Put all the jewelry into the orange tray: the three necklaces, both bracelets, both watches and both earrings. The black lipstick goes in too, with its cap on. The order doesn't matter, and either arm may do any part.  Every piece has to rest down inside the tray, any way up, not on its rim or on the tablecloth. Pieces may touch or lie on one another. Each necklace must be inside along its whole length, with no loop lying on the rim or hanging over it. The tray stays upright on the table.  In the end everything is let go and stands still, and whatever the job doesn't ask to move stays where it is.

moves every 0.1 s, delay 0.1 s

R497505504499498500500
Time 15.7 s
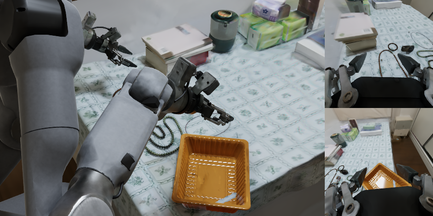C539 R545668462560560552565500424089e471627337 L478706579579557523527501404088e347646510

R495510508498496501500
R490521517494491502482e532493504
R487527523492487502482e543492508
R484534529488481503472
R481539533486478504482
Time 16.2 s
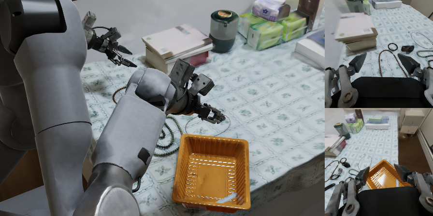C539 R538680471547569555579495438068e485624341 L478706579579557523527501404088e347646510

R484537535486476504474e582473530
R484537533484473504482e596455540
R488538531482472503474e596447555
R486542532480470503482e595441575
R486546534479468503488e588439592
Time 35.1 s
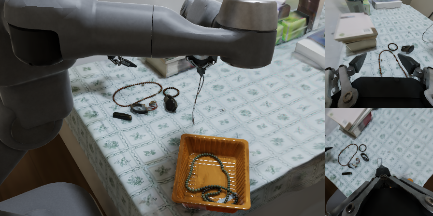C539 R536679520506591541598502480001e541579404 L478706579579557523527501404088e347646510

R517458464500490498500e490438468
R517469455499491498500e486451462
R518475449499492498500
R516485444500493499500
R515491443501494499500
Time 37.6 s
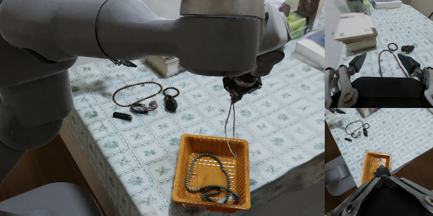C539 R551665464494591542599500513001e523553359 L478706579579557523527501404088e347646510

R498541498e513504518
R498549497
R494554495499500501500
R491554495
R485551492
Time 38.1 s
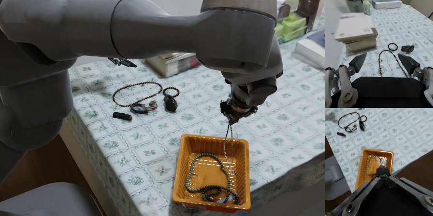C539 R551687463495591542599500513001e529559366 L478706579579557523527501404088e347646510

R480548489
R473546486e504527498
R467545483e502528495
R464542484
R464541484
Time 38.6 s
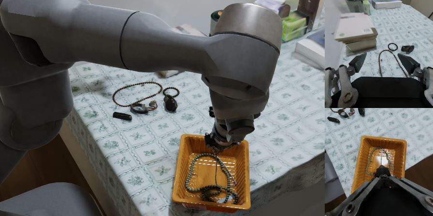C539 R542707458495591542599499513001e532569368 L478706579579557523527501404088e347646510

R470539485
R473536487
R483529492
R489523494e502517504
R495515497e500513501
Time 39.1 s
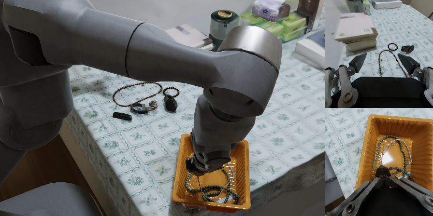C539 R530724452494591541599500513001e534578371 L478706579579557523527501404088e347646510

R498509500
R500504501500500500522
R500501501500499500522
R500500502500500500517
R499500501500500500506
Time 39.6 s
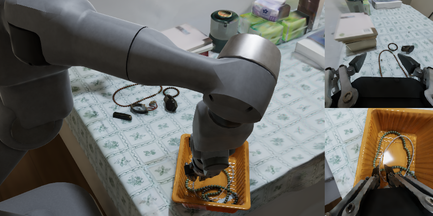C539 R530726452494591541599501513019e534580371 L478706579579557523527501404088e347646510

hold
hold
hold
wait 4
R503496497 L500506500499499504473
R506492494 L499512500497497508473
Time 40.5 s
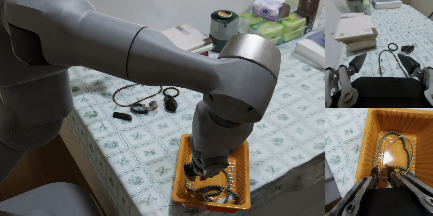C539 R530726452494591541599501514022e533579369 L477708579577559523528501404083e348646513

R514484485501501500500 L501524498495495515460
R519478479502502500500 L502534497493494521467
R528470470502504500510 L504536496491494523469e512463609
R533464465502504500510 L502538498492494524481e522437641
R539462461503505499515e458492447 L489541499494495525491e531436624
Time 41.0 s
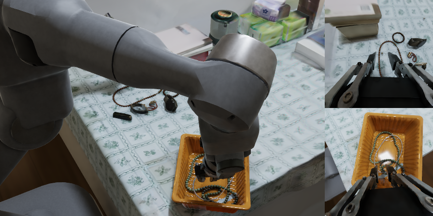C539 R539714440493590543599502512030e524575356 L481719579557579521538497408029e355643532

R542462460504506499510e453501448 L480542500495495525500e537449592
R543464461504507499507 L478528506499497517500e526464555
R543465463504507498500 L491510506501501506500
R536471469503505498500 L498504497
R531476474503504499500 L498502499
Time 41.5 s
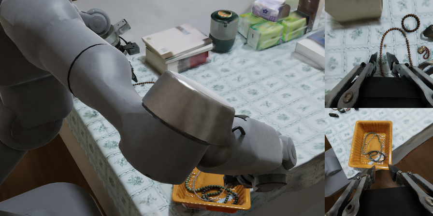C539 R556698421497588548600501504040e507575337 L477729579538590519542501409027e363628560

R521484483502503499500 L498502499e505485514
R515490488 L498502499e506482517
R506495494 L498501502
R504497497
R501499499
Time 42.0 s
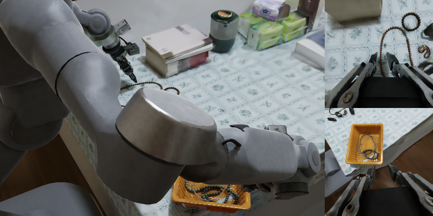C539 R562694417499587549600500502040e501577333 L476729578538591519541502409027e364625564

hold
hold
hold
hold
hold
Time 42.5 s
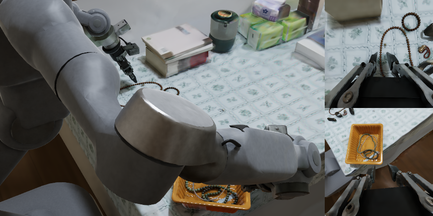C539 R562694417499587550600500502040e501577333 L476729578538591519542501409027e365624564

hold
hold
L498502500
L495504501500501500500
L494505501e502488509
L494506501500502501500e504486511
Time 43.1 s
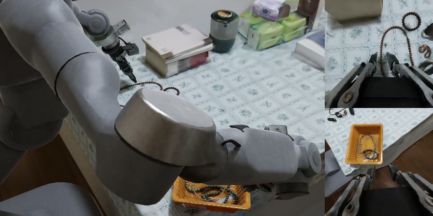C539 R562694416499587550600500502040e501577333 L475730579538591518541501409027e365623565

L496505502
L497504501
L500505501
L503505501e507496506
L504504500e508494507
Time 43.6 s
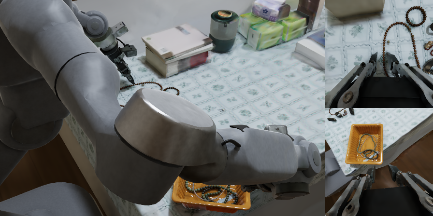C539 R562694416499587550600500502040e501577333 L474732580538591518540501408027e366620567

L501505501
L500507501
L500506499
L501505498
L502506498e506497504
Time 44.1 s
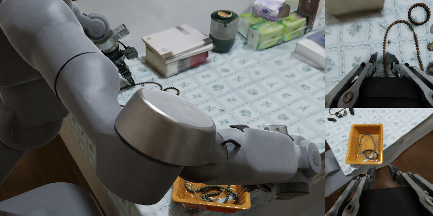C539 R562694416499587550600500502040e501577333 L474735580538591518540502408027e368619569

L501505497e507495506
L500500500
L500500500500500500500
hold
hold
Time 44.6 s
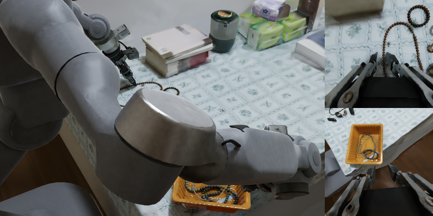C539 R562694416499587550600500502040e501577333 L476735580539590518540501408026e370618570

L499502499
L499503499
L500503499500500500474
L500502498500500500474
L499502498500500500483
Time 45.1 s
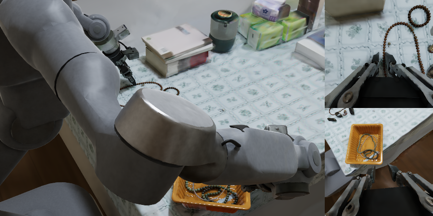C539 R562694416499587550600500502040e501577333 L476735581539590519540502408005e370618570

L500500498
L501500498
hold
hold
hold
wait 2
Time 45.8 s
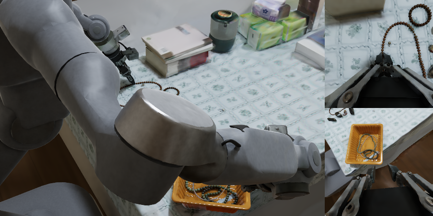C539 R562694416499587550600500502040e501577333 L476735581539590519540502408005e370618570

hold
hold
hold
L500496499499500500496
L500493499498499500496
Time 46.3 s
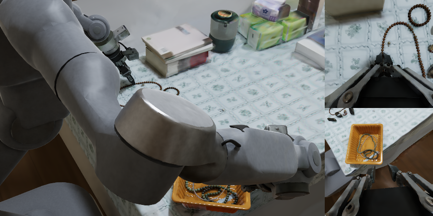C539 R562694416499587550600500502040e501577333 L476735580539590518540501408005e369617570

L500484500497498500496
L502476503496497500496
L505463503495496499496
L507455503494495499496e496473511
L508444501492494499496e495467512
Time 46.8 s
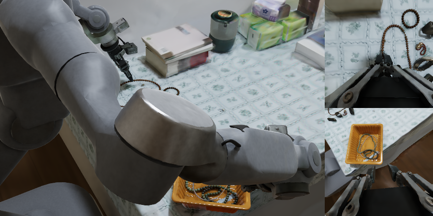C539 R562694416499587550600500502040e501577333 L475724577536593510546492411005e367611572

L506439499490494500496
L505433496488494500496
L509425500489492499496
L511425497489492499496
L513426492489493499496
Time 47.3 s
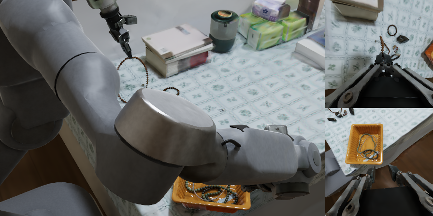C539 R562694416499587550600500502040e501577333 L475696572534594494556475421005e364597576

L512436487490494500496
L512441480489493501496
L518449474491495500496
L521459469493496500496
L526470459493496499496
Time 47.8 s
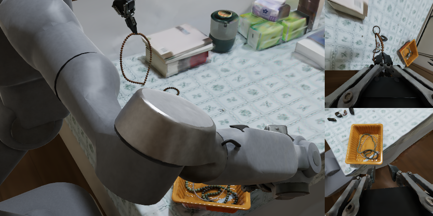C539 R562694416499587550600500502040e501577333 L482667558533592478566461436005e369585580

L531473456495497498496
L531483451496498499496
L533487449497499498496
L533492447497499498496
L532494446497499499496
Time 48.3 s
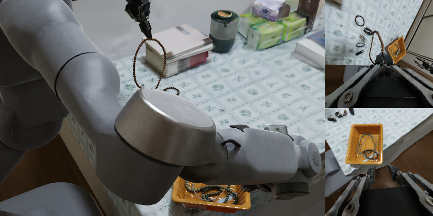C539 R562694416499587550600500502040e501577333 L497661534535590473569456443005e385593583

L532495445497499499496e550535498
L532495447497499499496e551535493
L532495446496498499496
L533495448496498499496
L533497450497498499496
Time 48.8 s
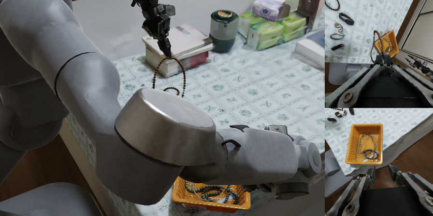C539 R562694416499587550600500502040e501577333 L511660508536588469570453447005e408606581

L531500450497498500496e553530475
L530501449497498501496e551531470
L533498448496497500496
L535496450497497499496
L532499450497498500496
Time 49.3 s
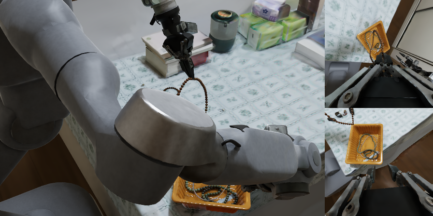C539 R562694416499587550600500502040e501577333 L529659478538586465572449452005e437619567

L529501452497498501496e541512464
L529502456498498501496e537510464
L525502461497498501496
L523501467498498501496
L519502476
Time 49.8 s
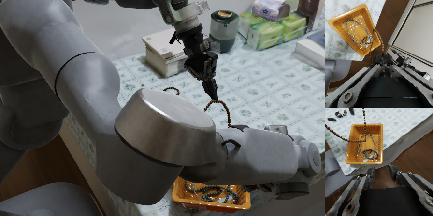C539 R562694416499587550600500502040e501577333 L542660455537584461573448456005e455622551

L516501479499498500496
L512502488
L508501492e508493495
L505501498e505493500
L504500502
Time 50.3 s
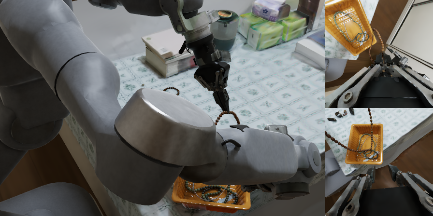C539 R562694416499587550600500502040e501577333 L546660447538584461573447457005e461622545

L502501503
L502500502
L502500502
L502500502
L501500502
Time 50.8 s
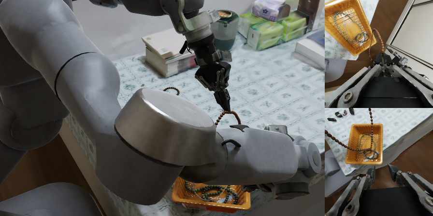C539 R562694416499587550600500502040e501577333 L547660448538584461574447457005e461621545

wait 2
L500505501
L500510501
L500522501501500501496
L499531501
L498543501501500503496
